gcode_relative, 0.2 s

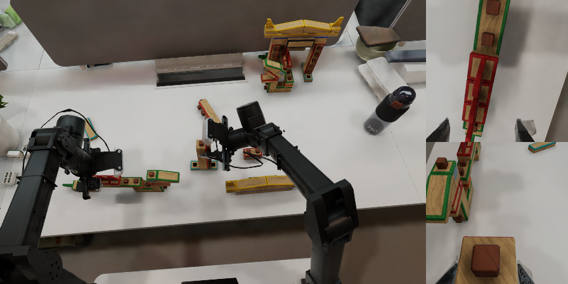R 407 -12 147, 6 86 -50, 100 -6 0, 44. L 340 302 151, 5 -4 -100, -99 -11 -4, 49. Camera 39 -28 903, 46 -1 -89, -7 -100 -2

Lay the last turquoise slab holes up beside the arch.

T1 G91 G1 X-1.3 Y-30.4 Z-1.9 A-0.5 B0.5 C-0.7 S44.2
T2 G91 G1 X21.9 Y7.7 Z3.4 A2.1 B-2.6 C-6.8 S49.8
